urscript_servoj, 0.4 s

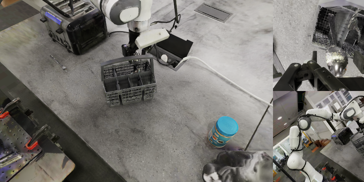R joints -17 39 -1 -87 1 125 -90, 668 -208 129, -3 1 -100, -95 32 4, 67. Camera 153 -614 750, 47 38 -80, 62 -78 0
servoj([-0.2886, 0.6870, -0.0194, -1.5227, 0.0093, 2.1782, -1.5771])
rq_move(62)

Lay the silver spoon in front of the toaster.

servoj([-0.2894, 0.6839, -0.0180, -1.5251, 0.0093, 2.1789, -1.5777])
rq_move(237)
